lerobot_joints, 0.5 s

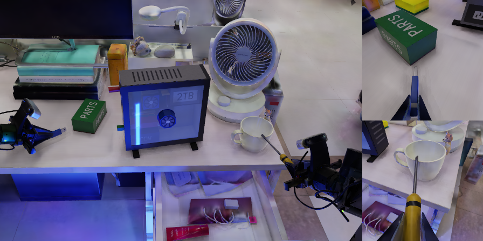R joints -20 88 29 27 -45 -24, 365 -303 87, 78 46 -42, 51 -86 0, 18. L joints 29 121 67 -8 60 62, 437 374 35, 61 -66 -44, -73 -68 -1, 7. Camera -246 -40 699, 77 4 -64, 9 -99 5
{"right_j1.pos": -20.1, "right_j2.pos": 88.3, "right_j3.pos": 29.0, "right_j4.pos": 26.9, "right_j5.pos": -44.8, "right_j6.pos": -24.5, "right_grip.pos": 20, "left_j1.pos": 28.6, "left_j2.pos": 121.4, "left_j3.pos": 67.0, "left_j4.pos": -8.5, "left_j5.pos": 59.7, "left_j6.pos": 61.8, "left_grip.pos": 8}

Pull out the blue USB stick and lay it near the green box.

{"right_j1.pos": -20.1, "right_j2.pos": 88.3, "right_j3.pos": 29.0, "right_j4.pos": 26.9, "right_j5.pos": -44.8, "right_j6.pos": -24.5, "right_grip.pos": 0, "left_j1.pos": 28.8, "left_j2.pos": 124.4, "left_j3.pos": 66.1, "left_j4.pos": -4.5, "left_j5.pos": 59.2, "left_j6.pos": 61.6, "left_grip.pos": 0}
